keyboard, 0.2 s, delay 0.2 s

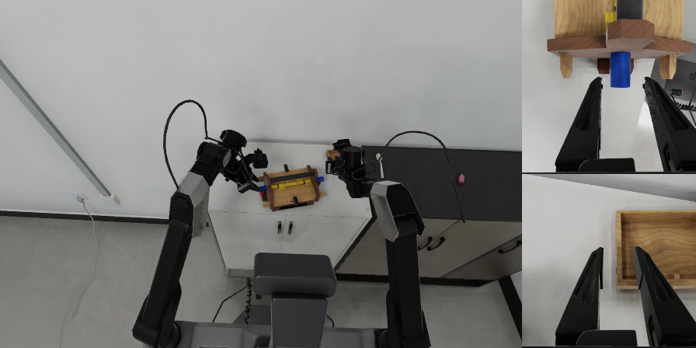R 271 875 664, -13 52 85, 99 1 15, 27. L -12 824 517, 57 81 9, 20 -4 -98, 34. Camera 927, 0 83 56, 100 0 0

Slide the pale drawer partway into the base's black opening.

R> a1 f5 w4 l1 x1
